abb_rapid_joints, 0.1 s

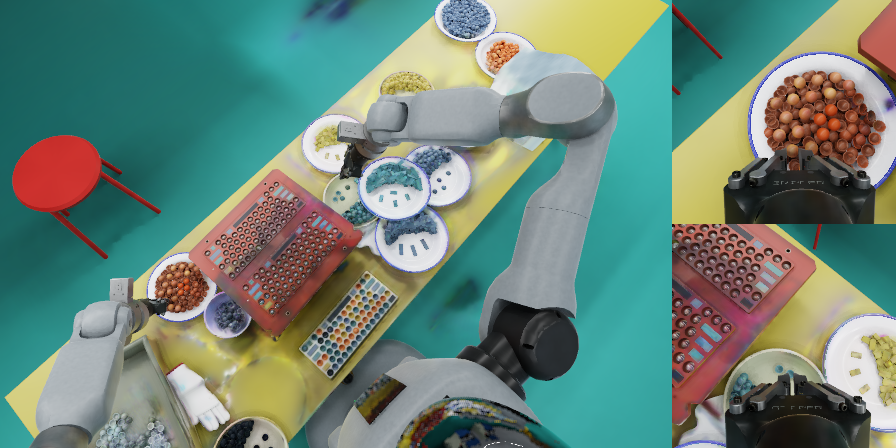R joints -127 -37 59 91 80 -30 -24, 520 -331 135, 25 23 -94, 73 -69 3, 5. L joints -26 -51 105 -70 -93 31 15, 611 240 31, 26 -22 -94, -66 -75 0, 14. Camera 154 26 1148, 25 -24 -94, -68 -73 0
T_ROB_R: MoveAbsJ [-126.9,-36.8,59.4,91.3,80.0,-30.3,-23.6], vmax, fine, tool0;
T_ROB_R: g_MoveTo 5.1;
T_ROB_L: MoveAbsJ [-25.8,-50.8,104.9,-69.7,-92.9,31.3,15.0], vmax, fine, tool0;
T_ROB_L: g_MoveTo 14.4;

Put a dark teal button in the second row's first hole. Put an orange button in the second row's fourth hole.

T_ROB_R: MoveAbsJ [-127.0,-36.4,59.2,90.9,79.8,-29.9,-24.0], vmax, fine, tool0;
T_ROB_R: g_MoveTo 6.6;
T_ROB_L: g_MoveTo 5.4;
